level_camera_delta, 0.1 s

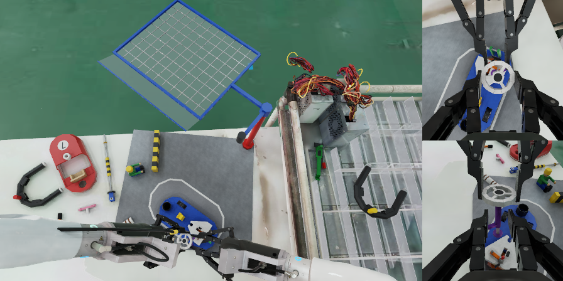R -19 755 -20, -86 47 21, 15 -15 98, 26. L -46 735 -17, 60 80 -2, -22 13 -97, 41. Camera 918, 4 94 34, 100 -4 0

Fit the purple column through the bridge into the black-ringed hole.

R493501502500500501499 L500500500500500500459
